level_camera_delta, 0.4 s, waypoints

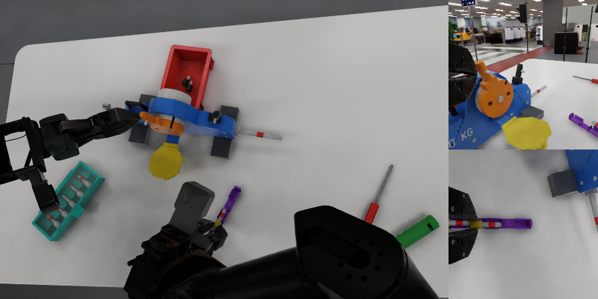R -186 828 48, 17 94 29, 88 -1 -48, 11. L -317 704 253, 87 34 35, -31 94 -13, 0. Camera 862, -19 95 24, 98 20 0

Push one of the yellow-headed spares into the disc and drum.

R461429553511483526489 L500500500
